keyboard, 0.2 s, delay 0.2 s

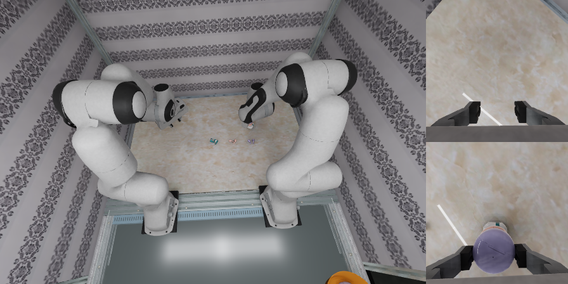R 195 919 677, 0 100 0, 50 0 87, 51. L -267 859 626, 0 100 0, 73 0 68, 47. Camera 981, -4 87 49, 100 5 0

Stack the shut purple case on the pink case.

R> d1 s1 x4
